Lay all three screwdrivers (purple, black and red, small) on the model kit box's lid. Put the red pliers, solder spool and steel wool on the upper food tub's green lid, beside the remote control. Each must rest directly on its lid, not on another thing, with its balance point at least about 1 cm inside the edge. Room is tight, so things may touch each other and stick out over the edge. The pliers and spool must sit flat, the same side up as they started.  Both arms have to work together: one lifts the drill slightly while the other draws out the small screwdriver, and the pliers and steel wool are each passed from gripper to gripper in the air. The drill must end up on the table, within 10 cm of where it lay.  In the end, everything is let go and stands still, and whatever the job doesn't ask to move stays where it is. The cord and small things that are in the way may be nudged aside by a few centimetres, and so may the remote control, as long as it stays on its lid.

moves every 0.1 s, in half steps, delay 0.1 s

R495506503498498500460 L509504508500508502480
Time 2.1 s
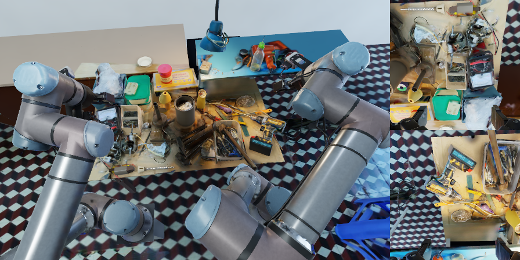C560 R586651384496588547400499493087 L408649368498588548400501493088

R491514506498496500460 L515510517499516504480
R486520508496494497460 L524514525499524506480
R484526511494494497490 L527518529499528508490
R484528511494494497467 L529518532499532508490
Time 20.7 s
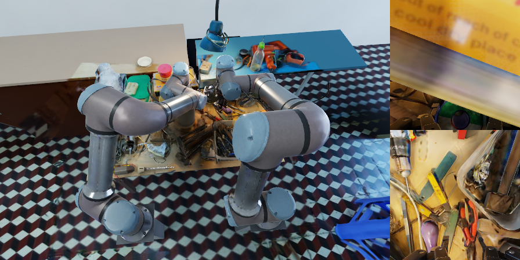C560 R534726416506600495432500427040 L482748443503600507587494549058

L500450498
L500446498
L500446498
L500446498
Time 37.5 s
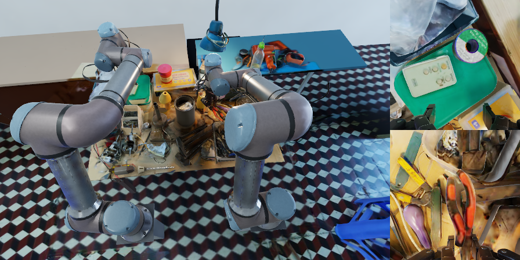C560 R520731424505600493414500449026 L421701449517598510541484590068

R490480486500508500490 L533490473500484490500
R488478486500508500490 L535490472500484490500
R486476485498508500490 L538490470500482490500
R486476485498508500490 L540490468500482490500
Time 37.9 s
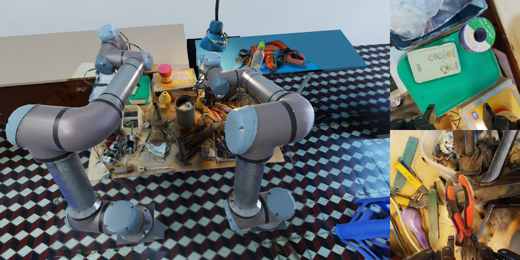C560 R519728422504600493412500452026 L425701446520597511535482592068

R486476485498510500490 L540490468500482490500
R490480488500508500490 L533492475500486490500
R490480488500510500490 L533490475500484490500
R488480488500510500490 L533490473500484490500
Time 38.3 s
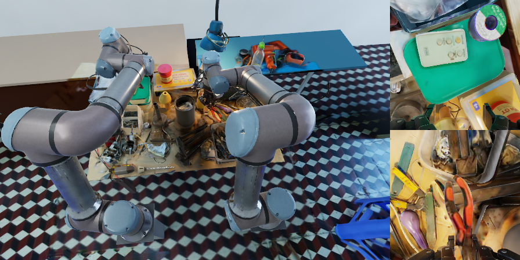C560 R518725421504600492411500455026 L429700442524596512527482595068

R488478488500512500490 L535490472502482490500
R486476485500514500490 L536488470502482490500
R486476485500514500490 L538488468500482490500
R486474487500514500490 L538488468500482488500
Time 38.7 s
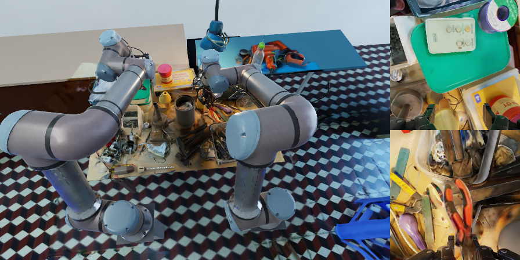C560 R516723419504600492409500459026 L433699439526595514519481596068

R490480490500512500490 L531490475500486490500
R490480490498514500490 L531490475500486490500
R490480490498516500490 L533488473500484490500
R488478490498518500490 L535488472500484490500
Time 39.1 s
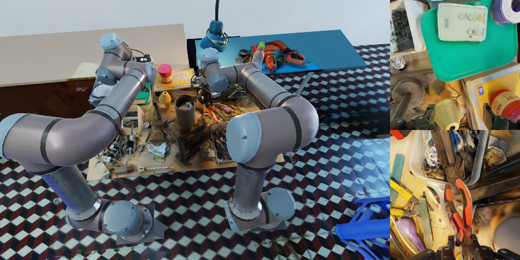C560 R515720418503600492407500464026 L437699436530594515512480597068

R486476489500520500490 L538486470500482490500
R486474489500520500490 L538486468500482490500
R486474489500520500490 L538486468500480490500
R487480492500516500490 L531488473502484490500
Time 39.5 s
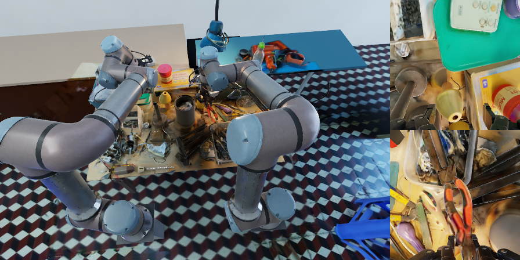C560 R513717417503600492404500472026 L441698432532593517504481598068

R487480492500518500490 L531486473502484490500
R487480492500520500490 L531486473502484490500
R487478492500524500490 L533484471500484490500
R485476491500526500490 L536484470500482490500
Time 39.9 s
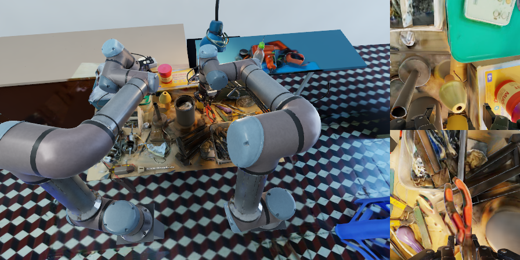C560 R512714416502600492402500479026 L445697429534592520496480598068

R485474491500528500490 L536484468500482490500
R487480494500522500490 L529486475499486492500
R487480494500522500490 L529486475500486490500
R487480494500524500490 L529486475500486490500
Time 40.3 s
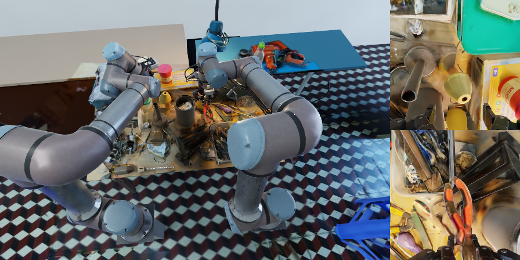C560 R510712415501600492401500488026 L448695426536591522489481598068

R487478492500526500490 L533484473500484490500
R485476491500528500490 L536484470500482490500
R487478494500526500490 L531484473502484490500
R487478494500526500490 L531484473502484490500
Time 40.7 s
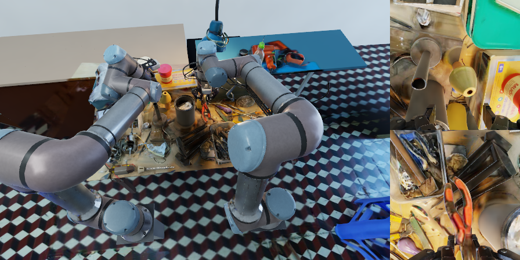C560 R509709414500600492400500500026 L452694422539589524481482597068

R487478494498528500490 L531484473502484490500
R485476493498528500490 L532482471500484490500
R485476493498530500490 L534480469500482490500
R487478494500526500490 L529482473500484490500
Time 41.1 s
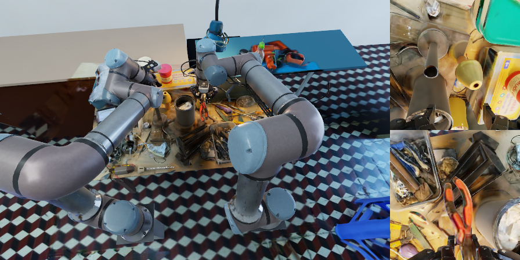C560 R507706414499600492400500510026 L455693419540588527475483595068

R487478494500526500490 L529482473500484490500
R487478494500528500490 L529482473500484490500
R485476493500530500490 L532482471500484490500
R485474493500530500490 L534482469500482490500
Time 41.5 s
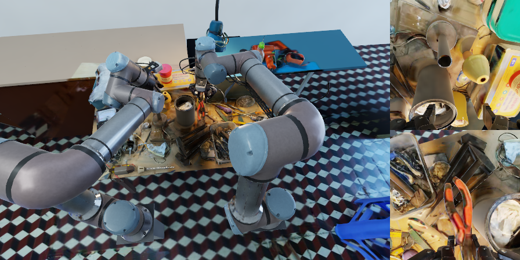C560 R506704413498600492402500521026 L459691416542586529468484593068

R487478494500526500490 L529484473500484490500
R487478494500526500490 L529482473502484490500
R487478494500528500490 L530482471502484490500
R487476494500530500490 L532482471500484490500
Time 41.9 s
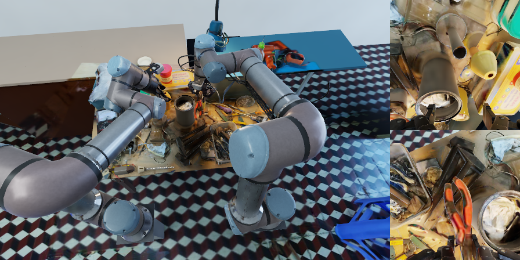C560 R504701412497600492405500532026 L462689413543584532460486591068

R485474493500530500490 L534480469500482490500
R487478494500526500490 L529482473500484490500
R487478494500526500490 L529482473500484490500
R487478496500528500490 L529482473500484490500
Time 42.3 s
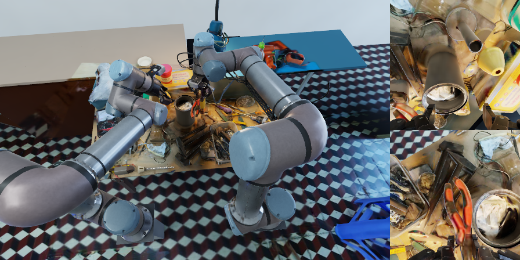C560 R502697412496600493410500545026 L467687409544583535453488587068

R487476496500528500490 L532482471500484490500
R487474496500530500490 L534482469500482490500
R489478496498526500490 L529484473500484490500
R489478496498526500490 L529484473500484490500
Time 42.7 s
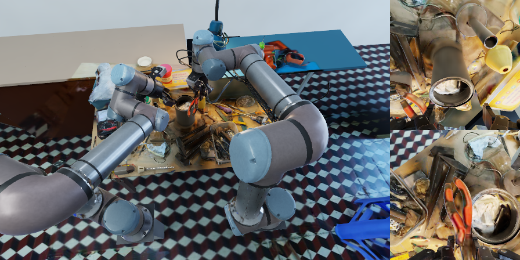C560 R501694411496600493416500555026 L470685405545581538446491584068

R489478496498526500490 L530482471500484490500
R488476498500528500490 L532482471500484490500
R488478498500524500490 L527482472501486492500
R492484499500518500490 L529484473502484490500
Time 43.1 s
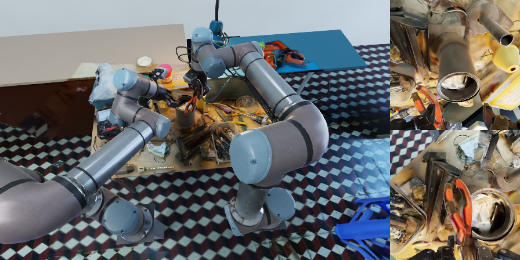C560 R500692411495600493423500563026 L474684402546579541440493580068

R494490499500512500490 L531484473502484490500
R496496499500506500490 L533484471500482490500
L533484471500482490500
L537488474500482490500
